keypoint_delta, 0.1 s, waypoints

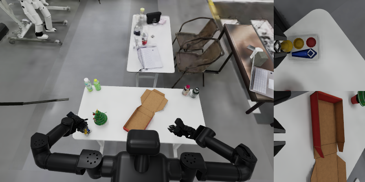R 288 1219 436, -56 71 43, 60 0 80, 15. L -420 1284 443, 0 100 0, 62 0 79, 23. Camera 1376, 1 84 55, 100 -1 0

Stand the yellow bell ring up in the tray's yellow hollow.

R500500500497499496502499503 L491508500491500490507499506
